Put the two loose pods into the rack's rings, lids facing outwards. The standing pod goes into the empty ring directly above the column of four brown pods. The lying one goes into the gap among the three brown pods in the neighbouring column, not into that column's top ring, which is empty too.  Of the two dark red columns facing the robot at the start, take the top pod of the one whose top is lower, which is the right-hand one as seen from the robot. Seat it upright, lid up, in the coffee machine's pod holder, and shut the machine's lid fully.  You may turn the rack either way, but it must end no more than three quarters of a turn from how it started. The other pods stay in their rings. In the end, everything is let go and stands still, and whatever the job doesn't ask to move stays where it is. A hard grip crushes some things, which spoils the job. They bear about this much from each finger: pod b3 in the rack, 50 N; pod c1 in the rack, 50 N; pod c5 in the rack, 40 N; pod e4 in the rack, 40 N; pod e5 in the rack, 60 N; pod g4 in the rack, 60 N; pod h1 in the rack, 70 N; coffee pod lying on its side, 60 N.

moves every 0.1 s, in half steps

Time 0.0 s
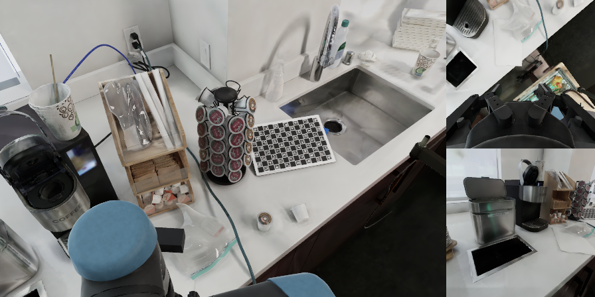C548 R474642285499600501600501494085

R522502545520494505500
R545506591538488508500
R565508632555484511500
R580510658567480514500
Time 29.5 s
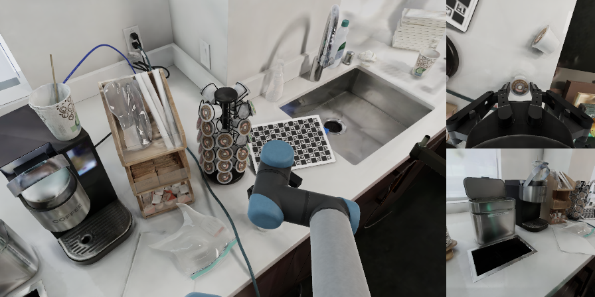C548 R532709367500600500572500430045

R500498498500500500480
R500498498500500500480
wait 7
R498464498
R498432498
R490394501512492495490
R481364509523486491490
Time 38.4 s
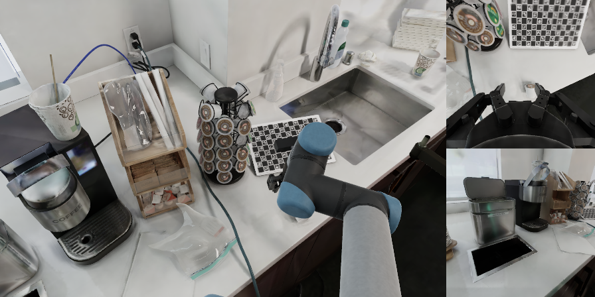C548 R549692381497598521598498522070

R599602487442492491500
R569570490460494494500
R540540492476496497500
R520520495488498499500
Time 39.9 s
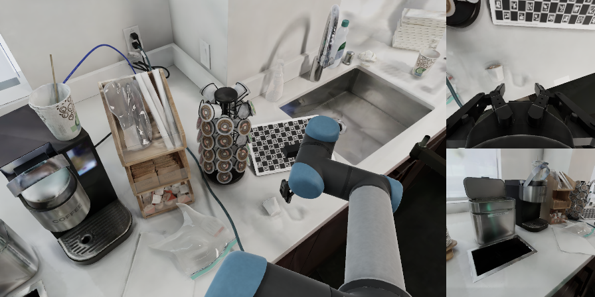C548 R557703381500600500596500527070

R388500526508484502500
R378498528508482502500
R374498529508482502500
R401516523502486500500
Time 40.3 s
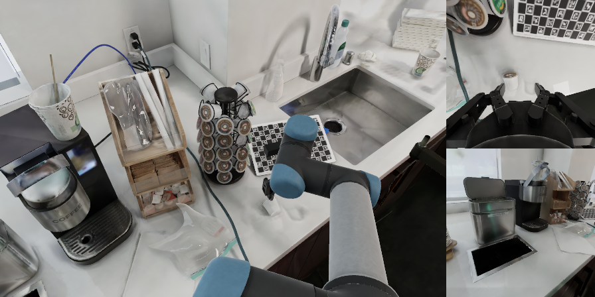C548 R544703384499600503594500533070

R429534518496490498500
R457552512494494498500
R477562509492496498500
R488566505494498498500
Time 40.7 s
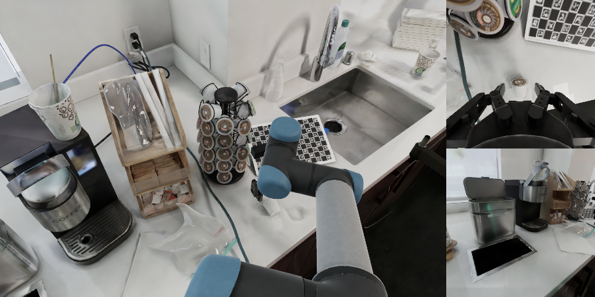C548 R538708386499600501593500536070

R494568504
R496554502
R496542500
R496528500
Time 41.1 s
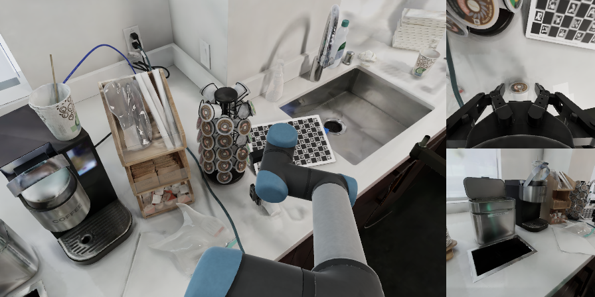C548 R537714386500600501593500537070

R496518498
R496512498498500500460
R496510498500500500460
R496508498500500500460
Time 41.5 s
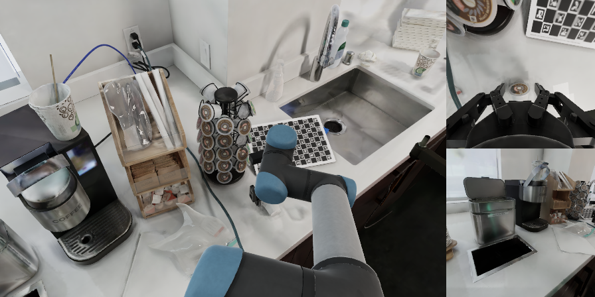C548 R537715386500600500593500536061

R496506498500500500460
R498504498500500500471
R498500498498500500479
R498500498498500500479
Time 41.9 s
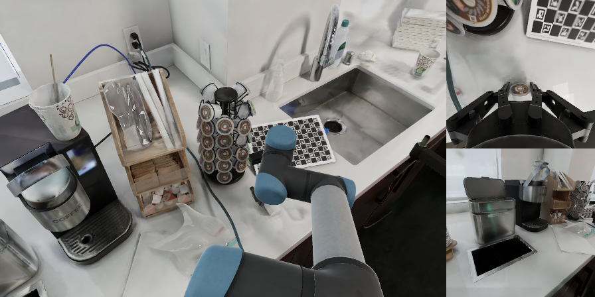C548 R537716386500600501593500536046

R498500498498500500479
R498476498512500507490
R500452498527500511490
R504442496543498518490
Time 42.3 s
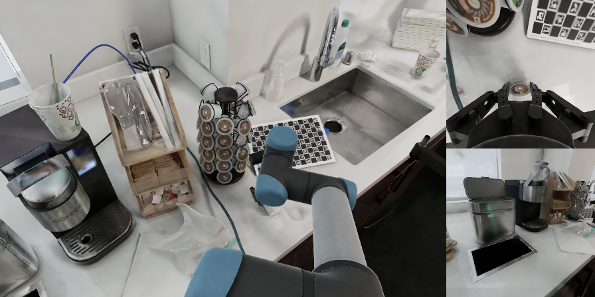C548 R537714386498600504593500536046

R510434497555498523490
R518446493565498525490
R525458489571498528490
R529468486575498528490
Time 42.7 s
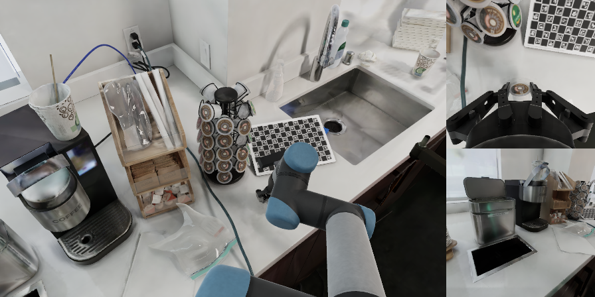C548 R538709386488595529593501537046

R531476484577498530490
R533478482577498530490
R533480480577496530490
R535480480577496530490
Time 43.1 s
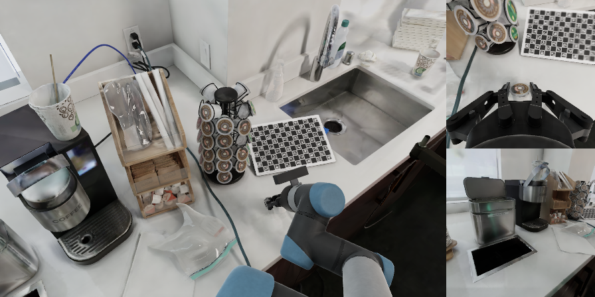C548 R542707384476579556593501538046

R535480478579496530490
R533486478577496530490
R531490478575498528490
R523502481565498525490
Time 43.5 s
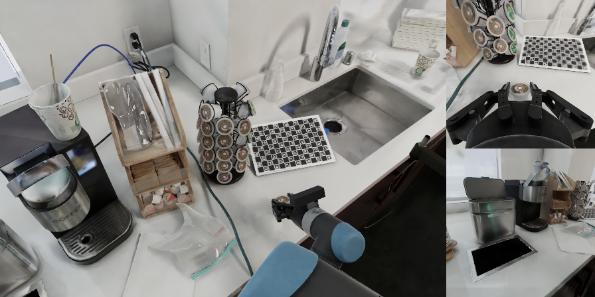C548 R546706382467554578592501539045

R517516485555498521490
R511518489537498516490
R506518492524498509490
R504512494514500505524
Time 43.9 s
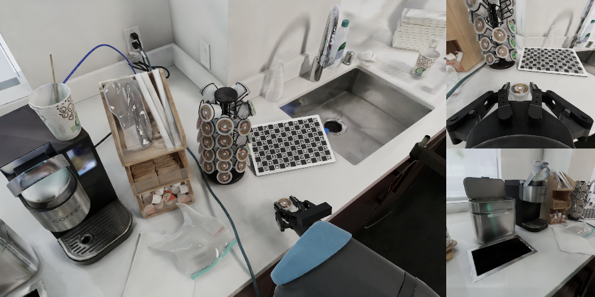C548 R547708381463536585592500540045

R502506498508500502524
R504502500504500500524
R504500500502500500524
R504498500500500500515
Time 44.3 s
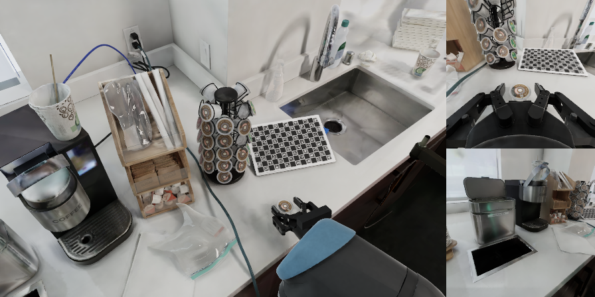C548 R547709380463534586592500540069

R504498500
R504498502
hold
hold
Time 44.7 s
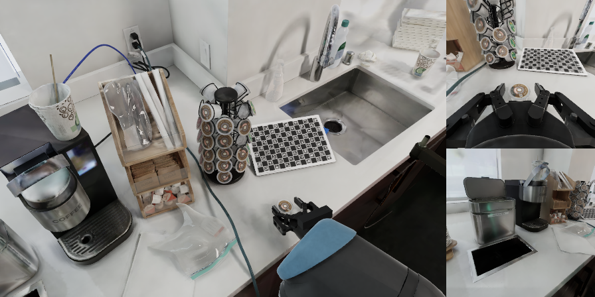C548 R548709380463534586592500540069

hold
hold
hold
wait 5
R498502498482500493500
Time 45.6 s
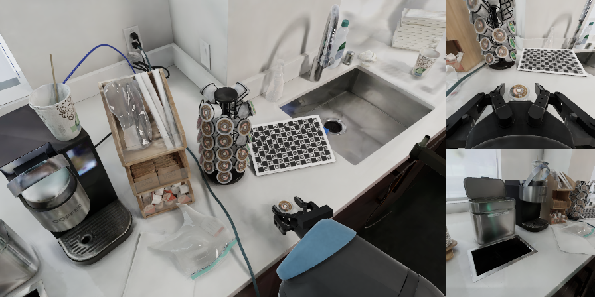C548 R548709381463535586592500540069

R498504496463500484500
R498506492443500477500
R497508488431500470500
R495510486424498468500
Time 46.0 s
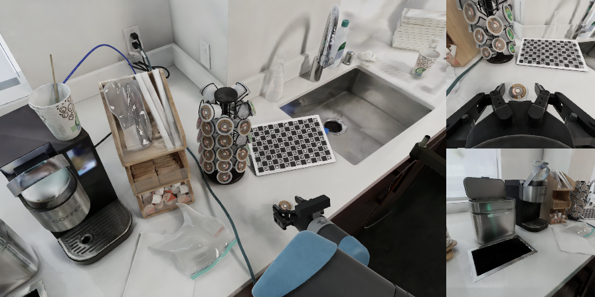C548 R549709381467554578592500539069

R495508484422498466500
R495506484420498466500
R495502486420498466500
R497500488420498466500
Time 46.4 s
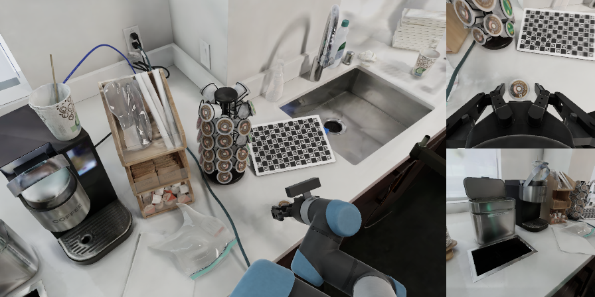C548 R548711379476580555592500539069

R497498490420498466500
R499496490420498464500
R498494492422498464500
R498496492428498466500
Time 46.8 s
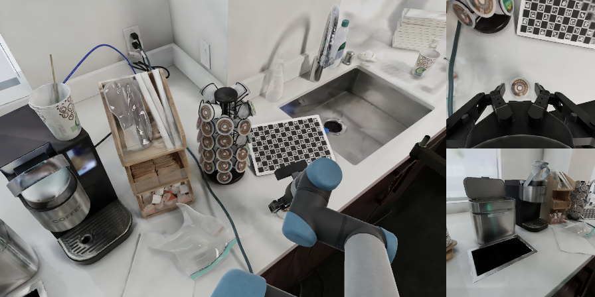C548 R548710379489596525592500540069

R498500494431500470500
R498504496451500479500
R498508498467500486500
R498510498480500493500
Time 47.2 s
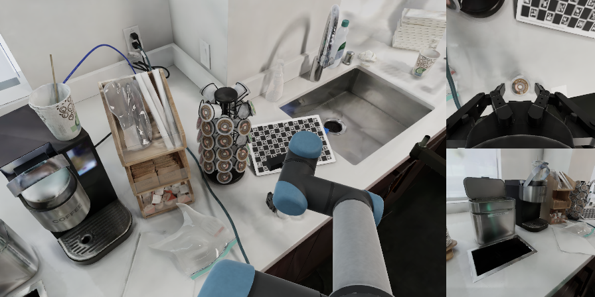C548 R548710378499600503592500540069

R498510500490500495500
R498510500494500498460
R498508500498500500460
R500508500498500500460
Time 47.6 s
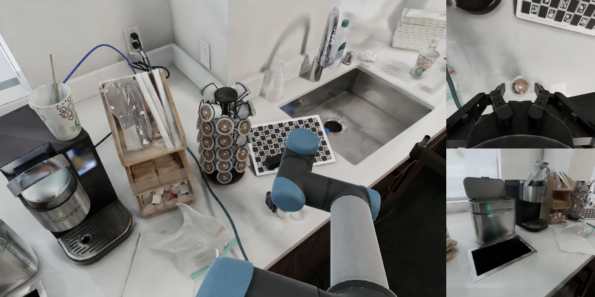C548 R548710378500600501592499540061

R500508500498500500460
R500506500498500500472
R498502498500500500480
R498502498500500500480
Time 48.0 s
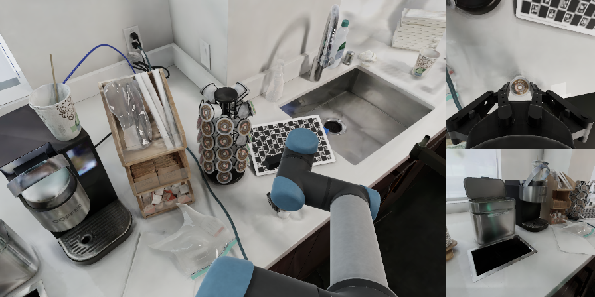C548 R548710378500600500592500540045

R498502498500500502480
R498470498
R498438498502500502490
R492404504514498509490
R487380509525496513490
R481380517541494520490
